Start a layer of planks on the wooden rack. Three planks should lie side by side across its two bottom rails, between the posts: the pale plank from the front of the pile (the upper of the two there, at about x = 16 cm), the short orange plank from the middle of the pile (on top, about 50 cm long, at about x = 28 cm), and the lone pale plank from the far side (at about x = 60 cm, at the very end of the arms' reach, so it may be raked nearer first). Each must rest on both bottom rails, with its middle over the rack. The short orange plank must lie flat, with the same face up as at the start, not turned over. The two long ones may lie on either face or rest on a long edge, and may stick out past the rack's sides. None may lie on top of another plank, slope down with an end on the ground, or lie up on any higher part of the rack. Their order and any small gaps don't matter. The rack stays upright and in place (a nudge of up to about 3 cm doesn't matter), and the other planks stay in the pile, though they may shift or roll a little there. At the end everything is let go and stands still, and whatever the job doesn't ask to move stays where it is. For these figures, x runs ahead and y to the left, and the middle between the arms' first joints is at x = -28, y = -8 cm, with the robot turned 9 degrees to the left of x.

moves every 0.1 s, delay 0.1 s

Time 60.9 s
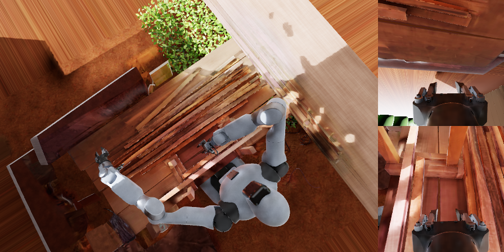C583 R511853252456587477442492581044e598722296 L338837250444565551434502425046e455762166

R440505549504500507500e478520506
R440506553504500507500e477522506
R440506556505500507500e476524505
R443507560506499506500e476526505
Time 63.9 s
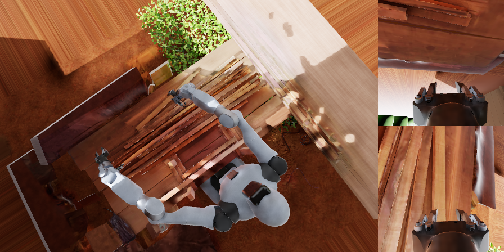C583 R458872354448584513438452562044e564777295 L338837250444565551434502425046e455762166

R505513498499500499500
R503514499
R500512501
R499508501
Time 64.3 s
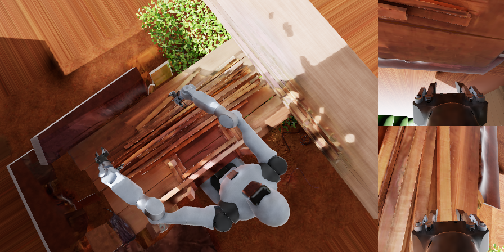C583 R459877353449585512438453563044e563780294 L338837250444565551434502425046e455762166

R500506503
R499505503
R498506502
R498506502
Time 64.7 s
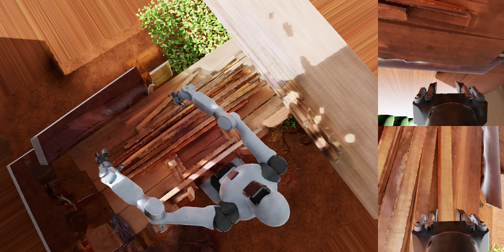C583 R459879354449585512438454563044e561785292 L338837250444565551434502425046e455762166

R499503503
R500502502
R499503501
R499505500
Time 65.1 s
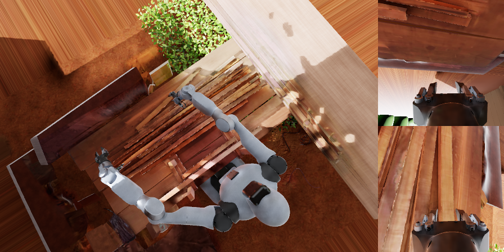C583 R459881354449585513438453563044e560788290 L338837250444565551434502425046e455762166

R499504500
hold
hold
hold
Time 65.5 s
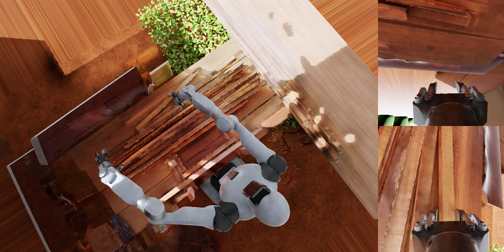C583 R459882354448585513438453563044e560789289 L338837250444565551434502425046e455762166

hold
R500501500500500500460
R500501500500500500460
R500500499500500500463
